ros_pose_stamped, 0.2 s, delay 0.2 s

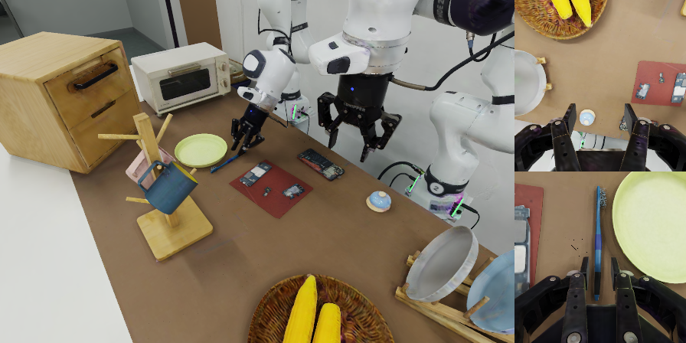R 483 -104 35, 56 -6 -83, 18 -97 19, 29. L 501 327 306, -6 -1 -100, 24 -97 -1, 63. Camera 898 574 638, -44 -60 -67, -80 59 0
right_pose: {position: {x: 0.4834, y: -0.1039, z: 0.0346}, orientation: {x: 0.949, y: 0.115, z: 0.286, w: 0.064}}
right_gripper: {position: 0.0286}
left_pose: {position: {x: 0.5011, y: 0.3273, z: 0.3059}, orientation: {x: 0.992, y: 0.121, z: -0.031, w: 0.001}}
left_gripper: {position: 0.0629}

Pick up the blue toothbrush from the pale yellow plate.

right_pose: {position: {x: 0.4848, y: -0.1023, z: 0.0185}, orientation: {x: 0.951, y: 0.117, z: 0.281, w: 0.061}}
right_gripper: {position: 0.0282}
left_pose: {position: {x: 0.5011, y: 0.3273, z: 0.3059}, orientation: {x: 0.992, y: 0.122, z: -0.031, w: 0.001}}
left_gripper: {position: 0.0627}
